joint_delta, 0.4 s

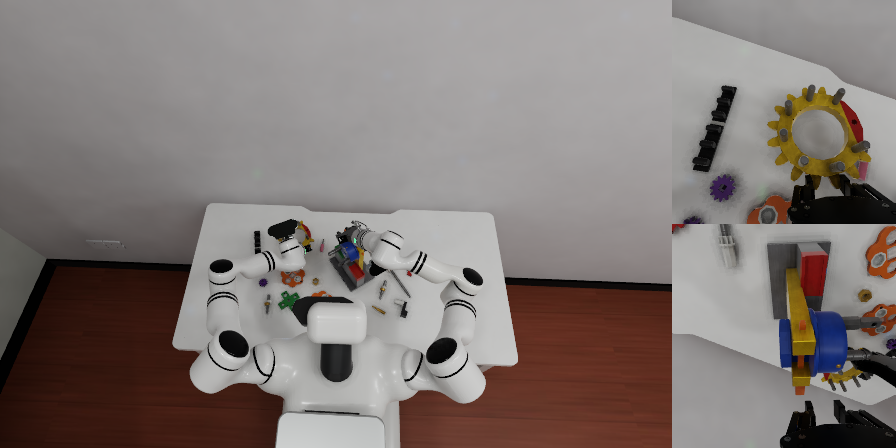R joints 56 96 60 93 40 -67 35, 471 -2 234, 54 36 -76, -55 83 1, 27. L joints -58 -98 -34 -64 -42 56 92, 478 156 68, 44 3 -89, 33 -93 13, 35. Camera -157 -18 1373, 50 3 -87, 4 -100 -2

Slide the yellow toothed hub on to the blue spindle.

R567591469417403520559501 L612558496279650518327465
